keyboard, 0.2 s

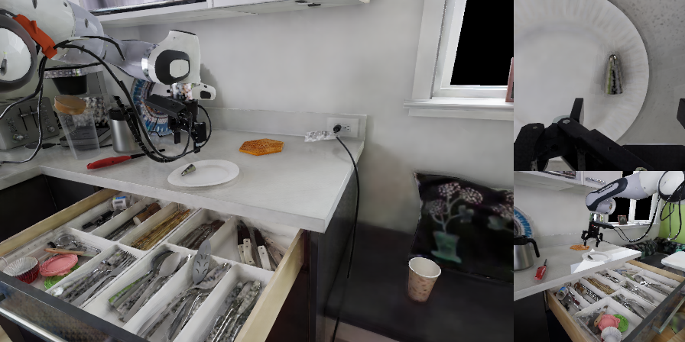R -243 310 942, -14 98 11, -78 -17 60, 88. Camera 402, -2 39 92, 100 6 0

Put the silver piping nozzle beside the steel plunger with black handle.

> f25 s3 q2 x40
